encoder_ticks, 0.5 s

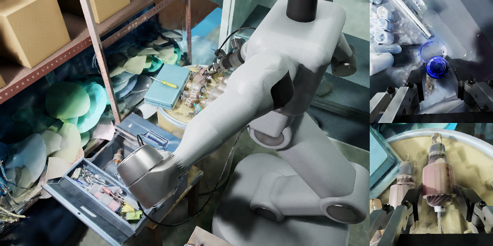R joints -96 63 27 131 71 -21 51, 363 -269 204, 65 -8 -75, -47 -82 -33, 45. L joints 1 -25 92 -101 -73 22 -12, 289 294 22, 15 -13 -98, -63 -78 1, 29. Camera -82 755 1109, 32 -58 -75, -87 -49 0
958,2766,2356,3534,2861,1812,2628,45,2057,1765,3100,896,1215,2299,1916,29

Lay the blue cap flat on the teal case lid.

959,2772,2356,3600,2824,1826,2670,0,1978,1886,3096,771,1245,2379,1937,0
